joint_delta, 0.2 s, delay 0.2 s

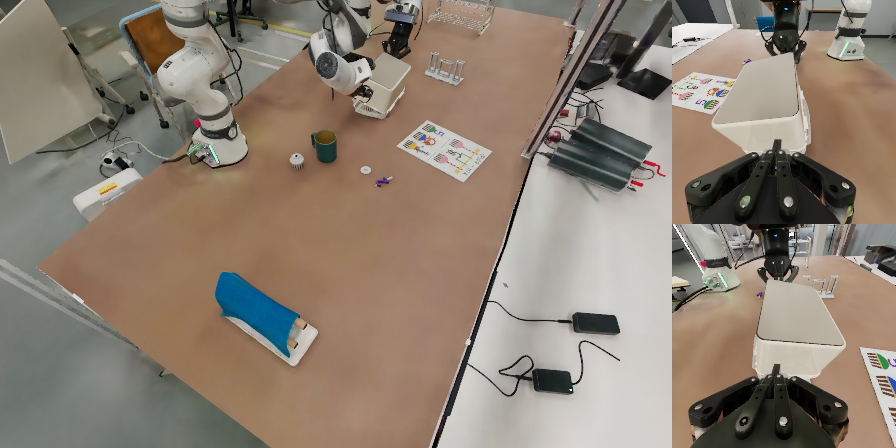R joints 3 13 40 -140 97 154 -138, 347 -97 107, 0 73 -68, 100 -2 -2, 0. L joints -66 7 26 -146 -101 144 140, 349 141 108, 2 -73 -68, -100 -4 1, 0. Camera 861 -1148 858, -32 50 -81, 86 50 -3

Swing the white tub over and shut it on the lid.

R505511504492542496440500 L496505493485458485554499
